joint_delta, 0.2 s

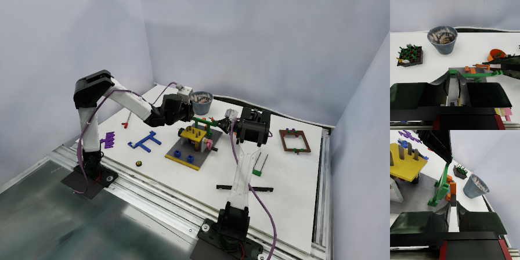R joints 9 138 75 69 -80 -26, 469 -60 78, 0 100 2, 85 -1 53, 14. L joints -42 103 52 35 -39 -10, 423 68 133, 98 -2 -21, -2 -100 1, 18. Camera -290 -340 692, 68 37 -63, 47 -88 -1

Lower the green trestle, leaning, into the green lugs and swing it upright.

R503514489493503499486 L500500500500500500482
